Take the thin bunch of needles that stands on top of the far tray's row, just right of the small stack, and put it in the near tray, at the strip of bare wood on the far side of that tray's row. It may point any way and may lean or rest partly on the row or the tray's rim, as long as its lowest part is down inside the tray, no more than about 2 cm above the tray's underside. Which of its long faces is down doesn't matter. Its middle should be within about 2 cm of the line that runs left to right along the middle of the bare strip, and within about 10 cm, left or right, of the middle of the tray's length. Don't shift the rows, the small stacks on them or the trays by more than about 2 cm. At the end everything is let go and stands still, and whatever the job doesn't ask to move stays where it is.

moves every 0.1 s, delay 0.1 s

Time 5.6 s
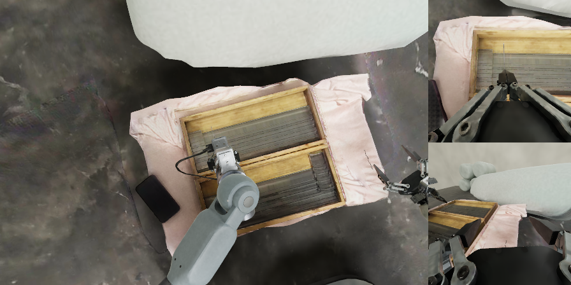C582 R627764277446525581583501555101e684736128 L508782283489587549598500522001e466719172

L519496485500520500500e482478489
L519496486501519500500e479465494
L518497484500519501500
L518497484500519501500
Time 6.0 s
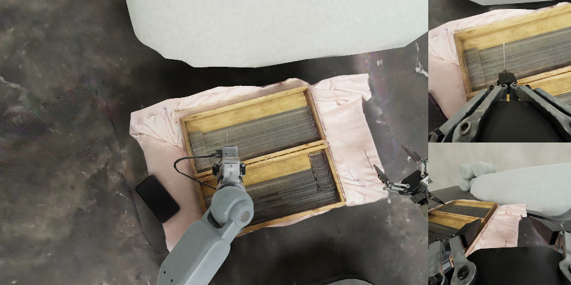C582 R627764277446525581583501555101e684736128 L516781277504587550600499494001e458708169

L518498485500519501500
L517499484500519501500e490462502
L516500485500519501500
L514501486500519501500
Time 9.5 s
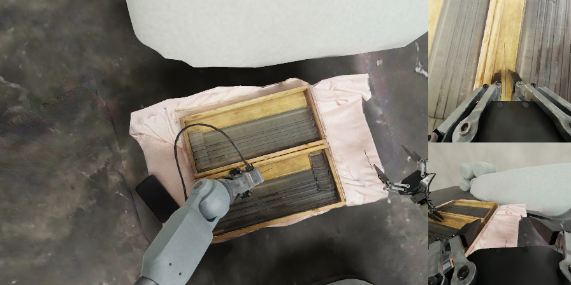C582 R627764277446525581583501555101e684736128 L535794261545587521542500409015e458679181

L497472498500500500507
L493462496500500500507
L487456495501500499528
L483455492501501499524
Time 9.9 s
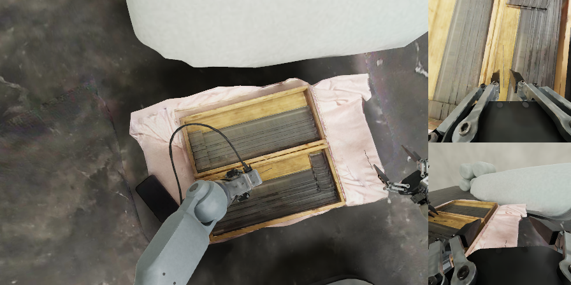C582 R627764277446525581583501555101e684736128 L531781259545587521542500409029e455674176

L489473495500500500515
L499491499
L503499498
L502499500
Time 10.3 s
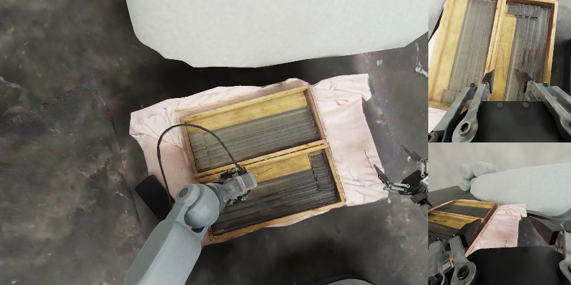C582 R627764277446525581583501555101e684736128 L528775258545587521543500410044e453670171

hold
hold
hold
hold
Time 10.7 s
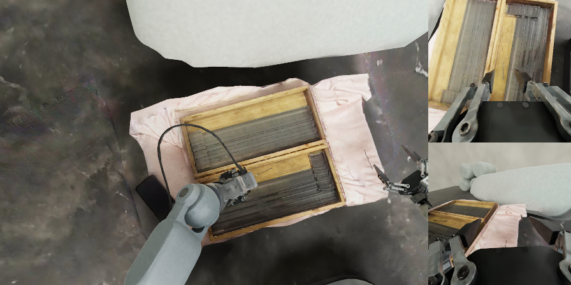C582 R627764277446525581583501555101e684736128 L528775258545587521542500409044e453670172

hold
hold
hold
hold
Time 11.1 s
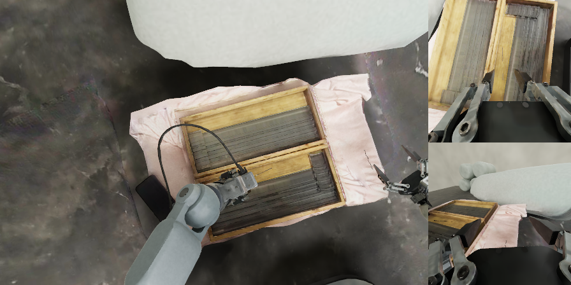C582 R627764277446525581583501555101e684736128 L529774258545587521543500409044e453670172

hold
hold
hold
hold
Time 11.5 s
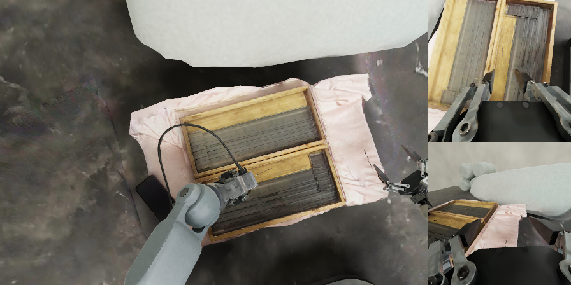C582 R627764277446525581583501555101e684736128 L529774258545587521543500409044e453670172

done
